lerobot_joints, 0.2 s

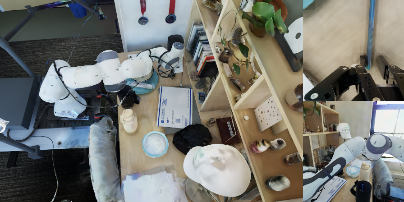R joints -13 67 43 -71 -47 120 75, 716 201 13, 0 1 -100, 65 76 1, 27. Camera 474 -630 1266, 4 45 -89, 100 -9 0
{"j1.pos": -12.8, "j2.pos": 66.6, "j3.pos": 42.8, "j4.pos": -71.3, "j5.pos": -46.6, "j6.pos": 120.4, "j7.pos": 75.0, "grip.pos": 31}

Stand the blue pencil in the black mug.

{"j1.pos": -12.9, "j2.pos": 66.3, "j3.pos": 42.8, "j4.pos": -71.6, "j5.pos": -46.5, "j6.pos": 120.3, "j7.pos": 75.5, "grip.pos": 0}
